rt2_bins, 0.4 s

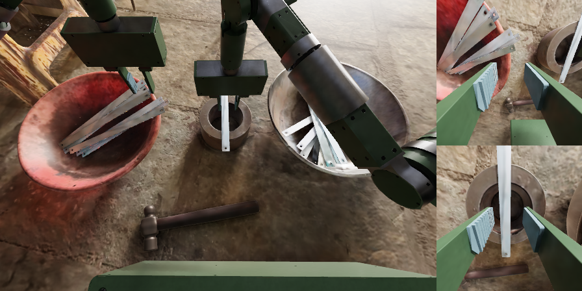R 564 48 133, 12 0 -99, 2 -100 0, 40. L 547 255 224, 2 0 -100, 0 -100 0, 36. Camera 226 71 579, 43 1 -90, 1 -100 0

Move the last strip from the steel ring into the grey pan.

0 128 131 124 128 128 126 137 128 128 128 128 128 128 148
